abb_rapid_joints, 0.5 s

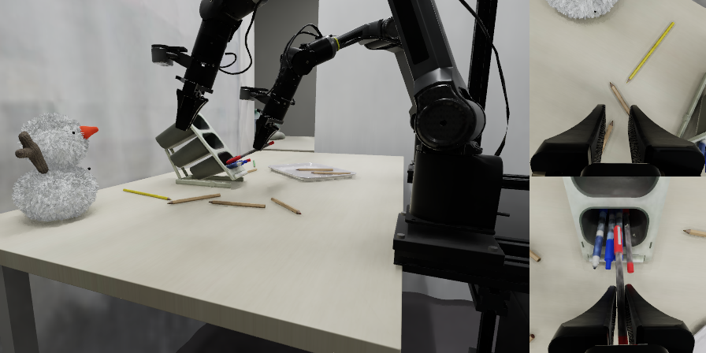R joints 40 120 -93 -20 47 42, 402 -4 111, 43 6 -90, 16 -99 1, 8. L joints -14 116 -94 13 58 -46, 462 223 170, 35 12 -93, 46 -89 5, 24. Camera 43 771 181, 40 -90 -18, -91 -40 0
T_ROB_R: MoveAbsJ [39.9,120.3,-92.5,-19.6,47.3,41.8], vmax, fine, tool0;
T_ROB_R: g_MoveTo 8.4;
T_ROB_L: MoveAbsJ [-14.2,115.7,-94.4,13.3,57.7,-46.3], vmax, fine, tool0;
T_ROB_L: g_MoveTo 23.6;

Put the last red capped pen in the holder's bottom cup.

T_ROB_R: MoveAbsJ [36.6,128.7,-104.2,-17.3,48.5,36.7], vmax, fine, tool0;
T_ROB_R: g_MoveTo 1.3;
T_ROB_L: g_MoveTo 24.1;
